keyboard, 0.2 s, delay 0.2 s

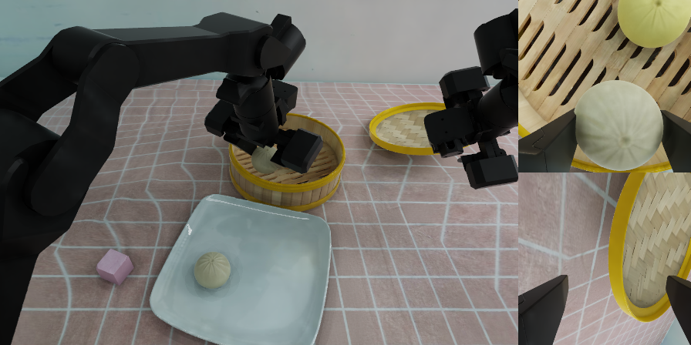R 356 360 458, 16 83 54, -16 -52 84, 62. L 24 392 439, 17 95 27, 84 0 -54, 48. Camera 475, 2 70 72, 100 -3 0

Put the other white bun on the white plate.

L> d1 r1 w1 x1
